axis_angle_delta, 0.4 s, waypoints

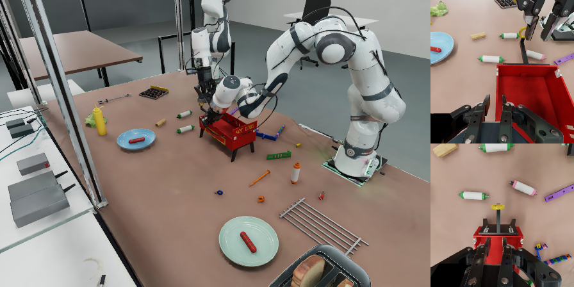R 304 -166 200, 0 19 -98, -100 5 1, 25. L 384 -62 121, -7 -56 -83, -100 4 5, 24. Camera 1126 908 806, -53 -65 -55, -78 63 0

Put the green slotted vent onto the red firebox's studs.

right position: 3.1 -3.4 2.9; rotation: -0.33 -0.72 0.61 2.0; gripper: 2.7
left position: 0.2 2.9 4.1; rotation: 0.25 -0.94 -0.24 0.9; gripper: 2.4
